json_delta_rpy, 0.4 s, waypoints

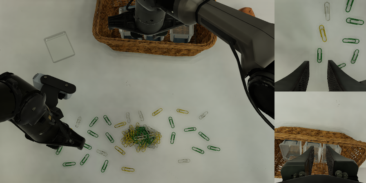R 416 -25 126, 24 2 -97, -3 100 1, 22. L 197 179 59, 2 -1 -100, -40 -92 0, 23. Camera -8 -1 724, 43 0 -91, -2 -100 -1

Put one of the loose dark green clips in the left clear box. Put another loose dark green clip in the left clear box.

{"right": {"position": {"x": -67.0, "y": -18.1, "z": -11.1}, "rotation": {"roll": -0.9, "pitch": 5.7, "yaw": 5.0}, "grip": 0.23}, "left": {"position": {"x": -3.7, "y": 0.9, "z": -9.3}, "rotation": {"roll": 0.6, "pitch": 0.7, "yaw": 0.4}}}
